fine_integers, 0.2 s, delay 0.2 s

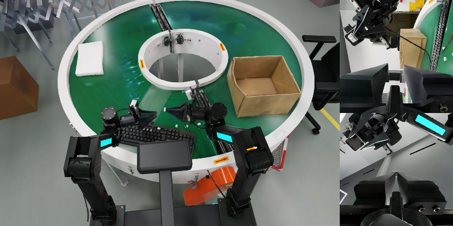R 327 -13 298, 9 98 17, -83 -2 55, 4. L 365 50 219, 21 -98 0, -2 0 -100, 25. Camera -143 -8 961, 57 -1 -82, -6 -100 -3
32686,-1320,29829,-7000,14843,16706,355,36535,5047,21859,-2421,21173,-21167,2462

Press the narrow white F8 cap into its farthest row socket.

33374,-1494,28617,-4432,17215,19019,0,36823,4146,22043,-976,21203,-21176,2454
